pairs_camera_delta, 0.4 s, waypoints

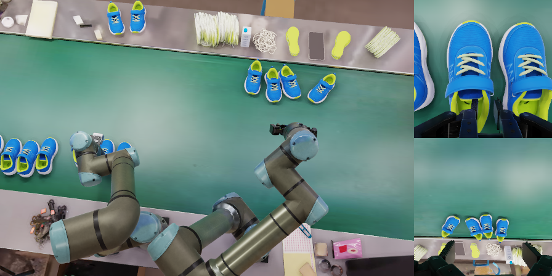R 289 -37 1361, 8 -19 98, -99 -9 7, 88. L -447 114 1728, 5 33 94, 99 11 -9, 24. Camera 1714, 0 -32 -95

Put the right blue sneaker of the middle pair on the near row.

L: position x=-3 y=-16 z=-40 rotation rx=+0.3 ry=+0.2 rz=+0.2 grip=+12
